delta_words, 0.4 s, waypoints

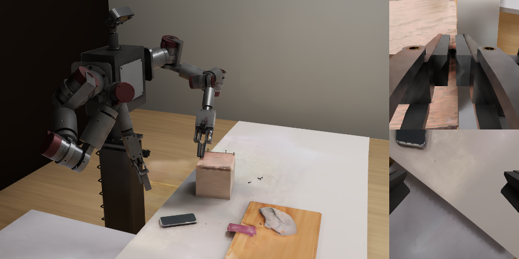R -172 709 1350, 27 96 -11, 33 -20 -92, 82. L 28 744 1733, -14 78 -61, -98 -1 21, 5. Camera 912, 0 34 94, 100 0 0

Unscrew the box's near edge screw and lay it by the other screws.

R right 0 tipaway 0 L right 1 ccw 12 close 5
